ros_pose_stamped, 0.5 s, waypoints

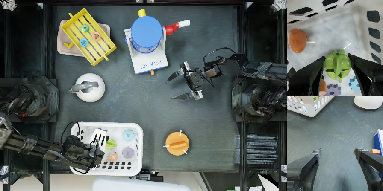R 39 -98 76, -38 83 -41, 91 42 0, 58. L -180 183 32, 7 4 -100, 95 -30 5, 41. Camera 8 16 870, 1 -1 -100, 0 -100 1
right_pose: {position: {x: 0.0385, y: -0.0982, z: 0.0760}, orientation: {x: -0.453, y: -0.706, z: -0.295, w: 0.458}}
right_gripper: {position: 0.0579}
left_pose: {position: {x: -0.1796, y: 0.1833, z: 0.0318}, orientation: {x: 0.807, y: 0.590, z: 0.038, w: 0.003}}
left_gripper: {position: 0.0414}

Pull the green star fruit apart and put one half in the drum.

right_pose: {position: {x: 0.0385, y: -0.0985, z: 0.0758}, orientation: {x: -0.455, y: -0.707, z: -0.294, w: 0.455}}
right_gripper: {position: 0.0589}
left_pose: {position: {x: -0.1796, y: 0.1833, z: 0.0918}, orientation: {x: 0.808, y: 0.588, z: 0.035, w: 0.005}}
left_gripper: {position: 0.0000}
